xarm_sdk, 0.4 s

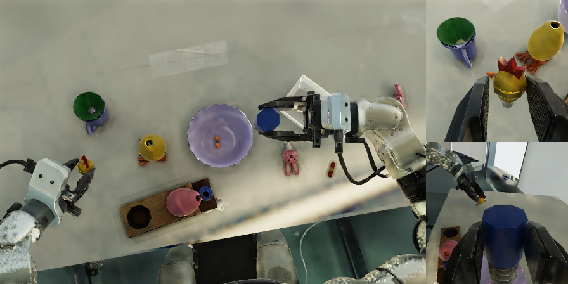R 291 -88 243, 15 99 -4, 98 -15 16, 33. L 287 225 122, 64 -48 -60, -61 -79 -2, 29. Camera 146 16 822, 21 -3 -98, -16 -99 0
right.set_servo_cartesian([291.1, -88.2, 242.8, 103.8, -80.7, 157.5])
right.set_gripper_position(345)
left.set_servo_cartesian([286.9, 225.1, 122.0, -177.8, -53.4, -39.4])
left.set_gripper_position(300)

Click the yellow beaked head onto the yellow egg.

right.set_servo_cartesian([291.0, -88.1, 242.8, 103.8, -80.7, 157.6])
right.set_gripper_position(0)
left.set_servo_cartesian([300.9, 184.2, 149.5, -176.8, -67.7, -27.8])
left.set_gripper_position(0)
